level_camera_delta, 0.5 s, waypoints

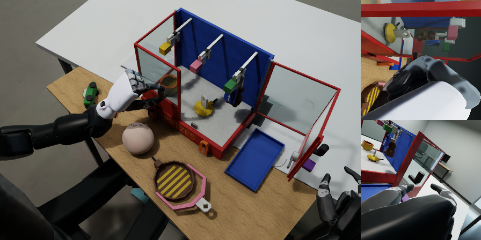R 342 623 260, -19 -2 98, 85 -50 15, 32, tips -22 105 164, -24 156 181, -27 98 112, -47 103 114, -63 103 107. L -52 637 490, 97 17 -15, 17 -98 -1, 37, tips 48 105 159, 50 166 163, 42 111 102, 62 113 95, 78 117 89. Camera 821, 0 84 54, 100 0 0

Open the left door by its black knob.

R500500500500500500506t500500500i500499500l500500500 L437499520501488500486
